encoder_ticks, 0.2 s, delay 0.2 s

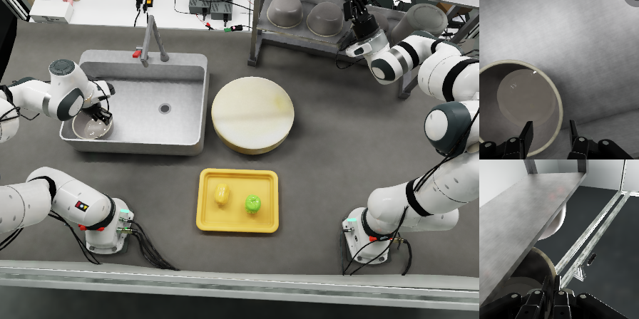R joints -8 9 11 -124 144 93 40, 680 -323 533, 55 61 58, -80 58 15, 9. L joints -25 -25 34 -161 29 137 3, 361 578 150, 2 9 -100, -32 -94 -9, 46. Camera -190 7 1220, 35 0 -94, 4 -100 1
1955,2155,2177,636,3684,3105,2503,9,1761,1761,2436,220,2381,3609,2080,46

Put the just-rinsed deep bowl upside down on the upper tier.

1956,2188,2174,673,3653,3105,2512,0,1763,1746,2439,207,2387,3614,2095,46
